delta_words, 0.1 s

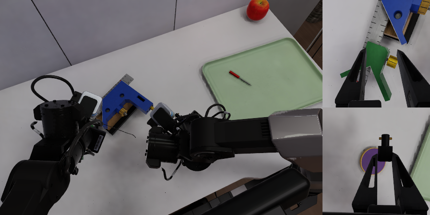R 60 589 225, -5 76 65, 65 -47 59, 17. L -185 548 206, -6 77 64, 91 30 -28, 38. Camera 687, 0 91 41, 100 0 0

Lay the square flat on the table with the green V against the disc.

R left 26 down 7 away 3 tipaway 1 ccw 4 tipright 1 close 16 L left 10 away 8 tipnear 1 cw 4 tipright 4 open 1
